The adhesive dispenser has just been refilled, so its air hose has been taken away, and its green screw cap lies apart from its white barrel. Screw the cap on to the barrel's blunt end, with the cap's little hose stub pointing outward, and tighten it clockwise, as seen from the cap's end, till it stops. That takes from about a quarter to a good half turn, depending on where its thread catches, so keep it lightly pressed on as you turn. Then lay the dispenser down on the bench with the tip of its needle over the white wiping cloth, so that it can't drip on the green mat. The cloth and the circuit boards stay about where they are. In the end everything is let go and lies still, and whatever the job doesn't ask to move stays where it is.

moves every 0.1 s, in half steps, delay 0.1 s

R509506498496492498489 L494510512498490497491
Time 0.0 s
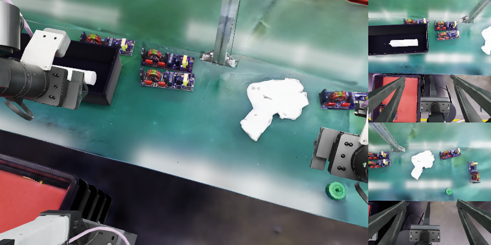C568 R573623287512587547597500476090 L440628323511590541597499477090

R518512497490482497489 L487518523495480496491
R531538494485470497494 L478532540491466492494
R534556491479458496500 L470540553490454490500
R531570488479448496500 L465542560490448490500
R530580490476444496500 L464542561493446491500
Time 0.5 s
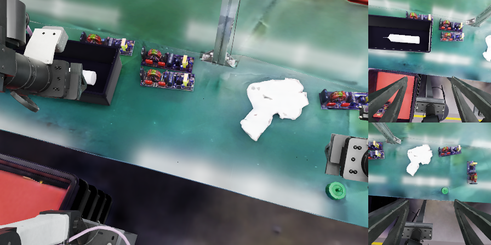C568 R581630286509592539599496488079 L437634329508593536600493494081

R516558495485454497500 L471526545497458492500
R517556499488454497500 L471524545498458494500
R522560498489454496500 L470524546497456492500
R520554500490462497500 L473522541496462495500
R523564497486460498500 L471522548496460495500
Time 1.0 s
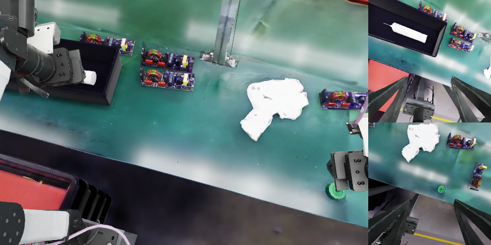C568 R586643284502596529599494512079 L433642337504595530598490519081

R526566498488456497500 L471518550498456494500
R522560496488462497500 L471510545501462494500
R525568493485462497500 L468518547498460494500
R528570494484460495500 L467522546496458495500
R527564489485464497500 L471518545498462497500
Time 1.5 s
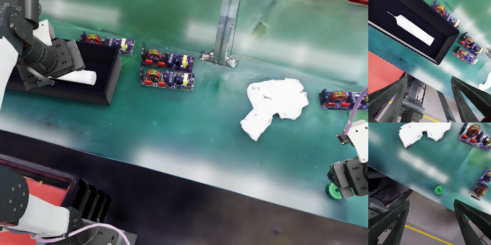C568 R591654284499598522595494532079 L429647343502596527592488538081

R529572488483464498500 L470524543496460495500
R530574487484460495500 L470524543496458495500
R526568488484464495500 L471520540496460495500
R526576485482464496500 L469524542496460495500
R529578485482462496500 L469526539494458495500
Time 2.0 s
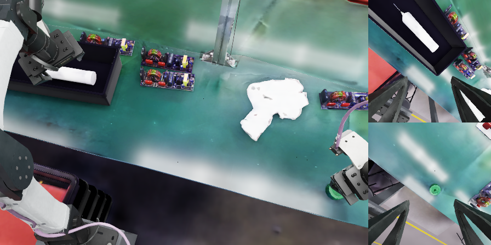C568 R597667283499599512586495551079 L425653351500598522580487558081

R528578484482464496500 L469524539495460496500
R527582482480464497500 L468532540491456495500
R526584485482464496500 L465540540488452494500
R519562485486474498500 L469530529489460496500
R512556486488480501500 L470538526488458494500
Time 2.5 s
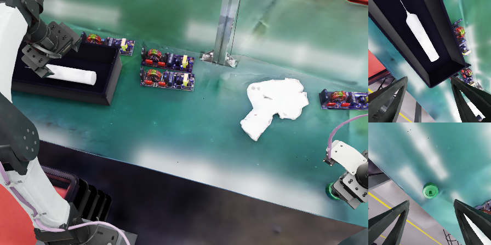C568 R603682282501600503575498567079 L421659360500598519564486576081

R507546487491484502500 L469540529485454494500
R502536486492488503500 L465548540485448491500
R495528484492492503500 L465556537484450492500
R492516486494494505500 L472550516484458492500
R489510486494496505500 L481540507485464494500
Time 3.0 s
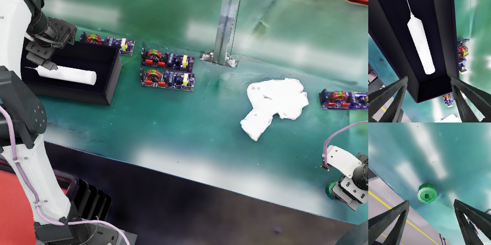C568 R606688283503600501570497572079 L415669371500599513539488591081

R488510484494496505500 L484530505488470494500
R488510484493498508500 L485526507488474494500
R489508486495498506500 L487528503488478494500
R491504489495498506500 L489524493489484496500
R490504490496500505500 L495524486489486496500
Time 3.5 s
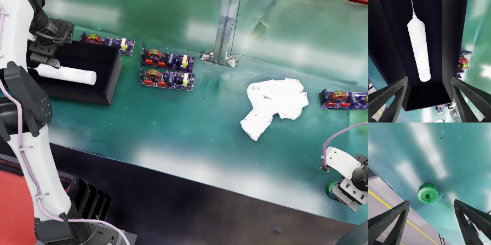C568 R605689282502600500569499573079 L413674374501599510527490596081

R491502492 L494522489490488497500
R495502496 L493526491490490497500
R496500498 L492530493489490496500
L491532495490490497500
L492522493492492499500
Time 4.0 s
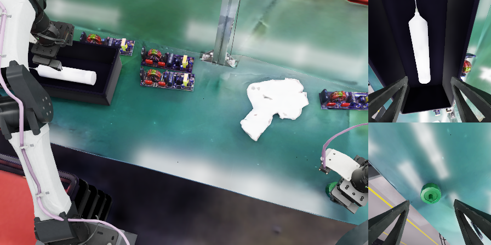C568 R604689281500600498569501573079 L413676375501600509522491597081

L494516492493492498500
L495512491493494498500
L495512491493496498500
L494512492494496499500
L494512492494496499500
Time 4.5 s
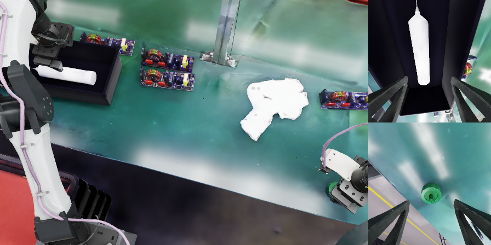C568 R604689280500600498569501573079 L412677375502600508521492597081

L495510491494496499500
L497508492494498499500
L498502494
hold
hold
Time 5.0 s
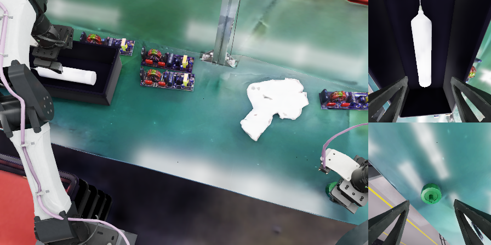C568 R604689281500600498569501573079 L412679374502600505519494598081

hold
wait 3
L496518495496500501500
L493540491493500501500
L490556487490500500500
L490568487488500501500
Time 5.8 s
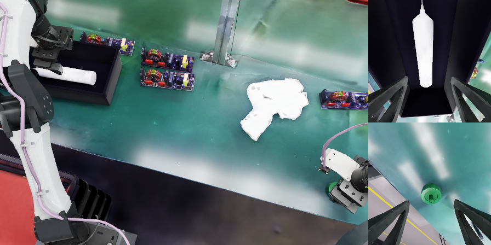C568 R604689281500600498569501573079 L411681372503600502519497598081

R503510498 L492562493491500502500
R504520495 L493556498
R505528494 L496550498
R508532497 L496548501
R511532501 L496546501
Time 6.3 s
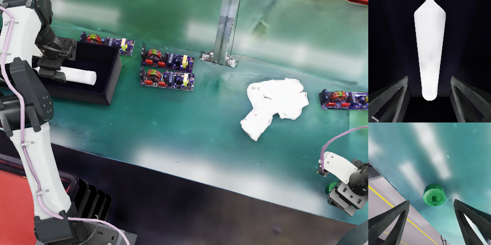C568 R603693279498600497569503572079 L411690371503600498518501598081

R512532506 L495544504
R511528507502496496500 L496542501
R510524510502496496500 L496536501
R510516510504496495500 L496532501
R509510508504496495500 L496528498
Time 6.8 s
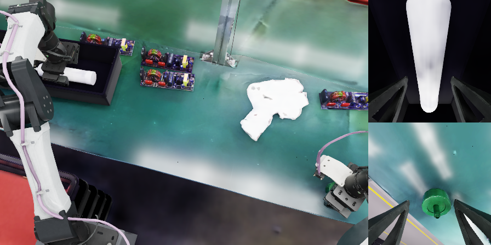C568 R604698278499600497570503572079 L411695371503600499518500598081

R508506507502496496491 L496522498498502501491
R508502507502496496491 L498520494497502502491
R506502505502496496495 L498518494497502502495
R506502505 L498518494
R506500505 L498518494
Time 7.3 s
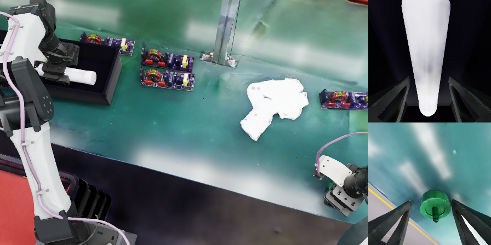C568 R604699279499600498570502572071 L410696372503600500518500598072

R505500504 L499514496
R505500504500496497460 L500510497498502501460
R504500502499498498460 L500506497498502501460
R503500500500498500460 L502502499500502500460
R502500499500500500460 L502500499500502500460
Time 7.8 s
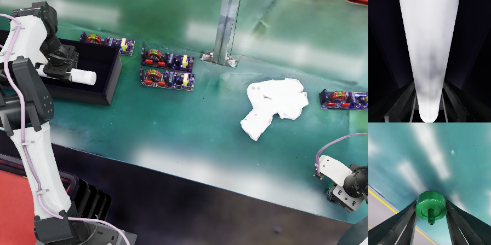C568 R605699279500600499569501573047 L410698371502600499518501598042

R503498500500500500460 L502500499500502500460
R501498502500500500460 L502500499500502500460
R487472503504496499490 L502490499
R476446506509490498490 L500480500
R455426507516484498490 L502472499
R436414509522478498490 L500462500
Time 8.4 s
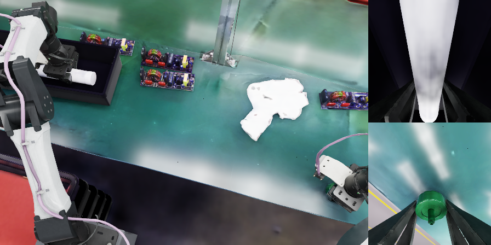C568 R604695279502600501567498575047 L410698371502600498519501598042

R423418512524476502490 L501454502502500499490
R417430511525474503490 L501440504506500498490
R415436510526472505490 L501432507509500498490
R419444510525474506490 L499428508510498500490
R413438515528470504490 L500408513514498499490
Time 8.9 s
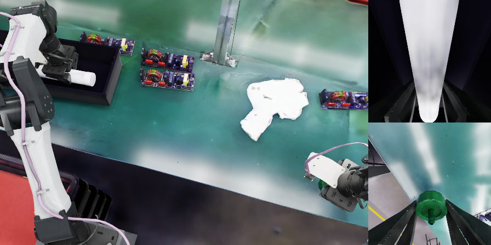C568 R592682281503599515555486583047 L410696369502600495520504598042

R402434517532466503490 L498392514519498498490
R391430519535462503490 L498378514522498498490
R388428521538462503490 L498364514523498497490
R389432520538462503490 L499352516528498496490
R389438520536462505490 L501346514530498497490
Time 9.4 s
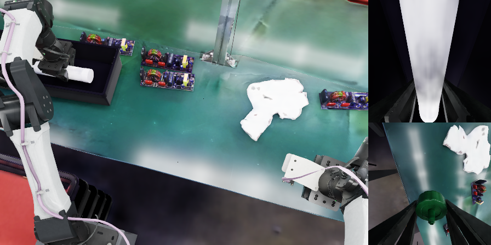C568 R572668285499593537532465588047 L410688370503600498519502598042

R395442518535466506490 L502358509529498498490
R402446520534468504490 L503368508526498498490
R421458516528476506490 L502386509524498499490
R425458520529476505490 L502404509522500498490
R426454525532478506490 L502416506519500498490
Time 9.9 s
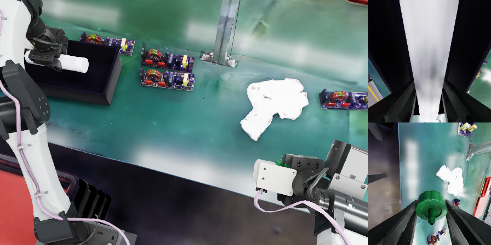C568 R556660287490586550513451586047 L410679371504600503519496598042

R428454525531480504490 L501418507519500498490
R427450526532480506490 L500418510520498500490
R425450530534478504490 L501420512520498500490
R434456529532482506490 L501422512520498500490
R430454531532480506490 L500428510520498500490
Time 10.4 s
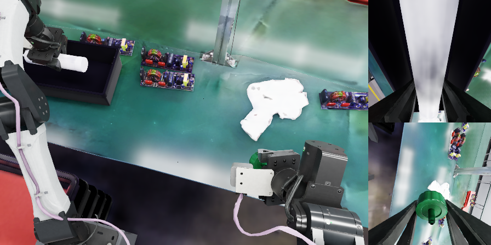C568 R540653290479578560495438578047 L410675371505600505519494598042

R432450533535482506490 L501442507516498501490
R433450534534482504490 L500468503508498501490
R443456534531488504490
R454460535529492505490 L501518502
R463466534526494505490 L501520502
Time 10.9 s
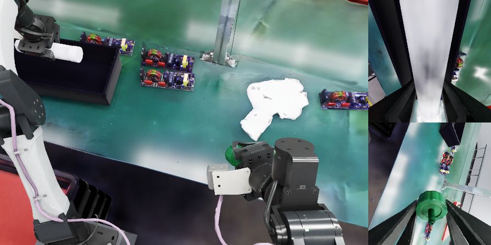C568 R528649293470570565485429569047 L410666371504599513519487597042

R470470530524496504490 L500520503
R478472527521498504490 L500520503
R481476525516500505490 L501520502
R484480525515502506490 L500520503
R484484525515502506490 L501518502
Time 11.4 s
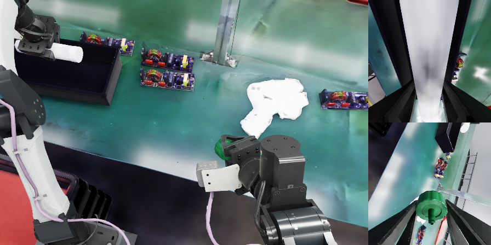C568 R523647296467565568481425563047 L410666371505599512519487597042

R484482525515502506490 L500514503
R484482525515502506490 L501508502
R487480523515502506490
R491480517512502506490
R495478514512504506490
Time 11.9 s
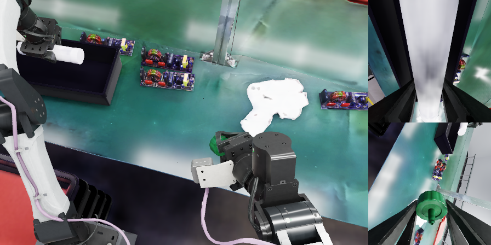C568 R521648299466564569480423561047 L410668372505599511518488598042

R496478511511504507490
R496478511511504507490 L499496498
R496478511511504507490 L499496498
R496480508509502505490 L499494498
R496484505508502504490 L499494498
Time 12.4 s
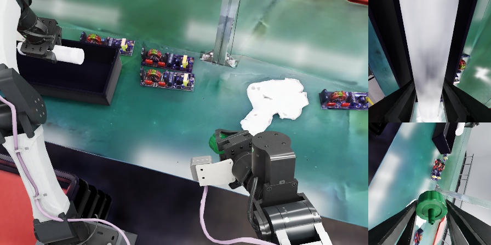C568 R520647300465562571482422559047 L410669372505599511518488598042

R500490503 L499496498
R500496500 L499496498
L500496500
L502496499
L502496499
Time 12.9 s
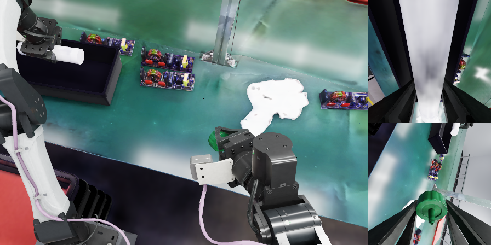C568 R520645300465559573483420557047 L410669371505599511518489598042

L499496498
L499496498
L499496498
L500496500
L499496498
L499496498
L500496500
L500496500
L500496500
L500496500
L500496500
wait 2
L521480491500504497490
L542466483499506496490
L564458471498510491490
L586456464499514488490
L593464461496514485490
L593474461495514484490
L592484462495514484490
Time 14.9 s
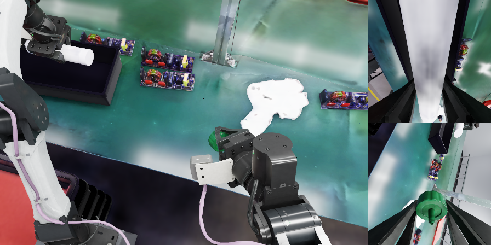C568 R520645300465559573483420557047 L423661365509599509526489596042

L589488461495512484490
L592488462497512482490
L594486465497514482490
L593486466495514481490
L593490466495514481490
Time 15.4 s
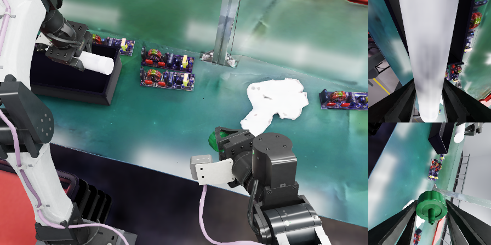C568 R520645300465559572483420557047 L438658358515599504535490593042

L595494462494514479490
L592496459494514479490
L595494462494514479490
L595494462496514478490
L595496462493514478490
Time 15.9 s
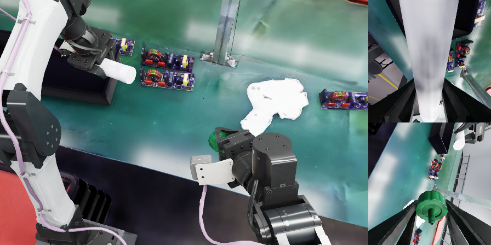C568 R520645300465560572483420558047 L455657350524597499545490589042

L595498459492516476490
L598500460492516476490
L595502457492516476490
L597502455490516475490
L598502457492518473490
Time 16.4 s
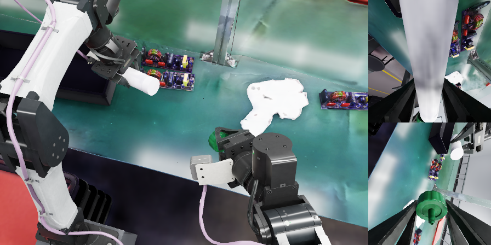C568 R520645300465560572483420558047 L472657342532594492555488583042

L597502458492518473490
L597506455489520473490
L596506454488520471490
L596508454488520471490
L595516452487522470490
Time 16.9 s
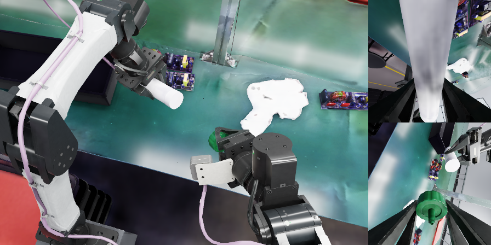C568 R520645300465560572483420558047 L488659334540590484564485576042

L595520452487524470490
L589522454487524470490
L570518466489518476490
L559522472489516476490
L552526475488514479490
